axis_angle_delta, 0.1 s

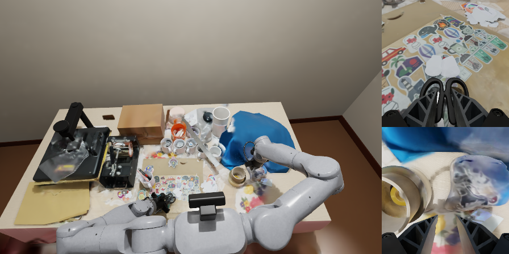R 379 -341 112, 0 0 -100, 17 -99 0, 21. L 273 177 30, 46 -55 -69, -76 -65 0, 17. Camera -125 46 1214, 62 -2 -79, -8 -100 -3

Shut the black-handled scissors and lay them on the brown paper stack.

right position: 0.0 0.0 0.0; rotation: 0.00 1.00 0.02 0.1; gripper: 2.2
left position: 0.3 6.6 0.1; rotation: 0.00 0.00 1.00 12.0; gripper: 0.0
